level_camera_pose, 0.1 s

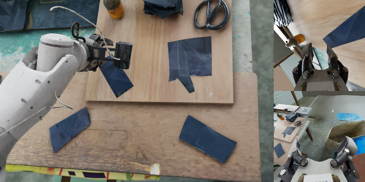R 383 602 255, -15 28 95, 99 1 16, 126. L -290 823 464, 19 85 49, -26 53 -81, 45. Camera 885, -21 91 36, 97 23 0
R596650314485528595599501516126 L427706366519585549474553419045

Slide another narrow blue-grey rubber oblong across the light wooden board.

L426706368517586549475551418045
